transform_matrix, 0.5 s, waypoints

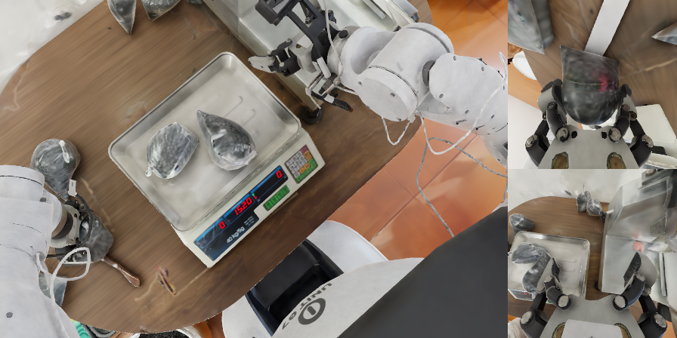R 457 -243 297, 82 12 -56, 17 -99 3, 120. L 459 262 60, -16 10 -98, 78 -60 -19, 93. Camera 225 -1 875, 14 -12 -98, -65 -76 0
right matrix: 0.546 0.166 0.821 0.457 0.119 -0.986 0.119 -0.243 0.829 0.033 -0.558 0.297; gripper: 0.120
left matrix: 0.604 0.781 -0.162 0.459 0.797 -0.596 0.097 0.262 -0.021 -0.188 -0.982 0.060; gripper: 0.093

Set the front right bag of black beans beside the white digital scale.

left matrix: 0.607 0.779 -0.155 0.459 0.795 -0.599 0.100 0.262 -0.015 -0.184 -0.983 0.085; gripper: 0.052
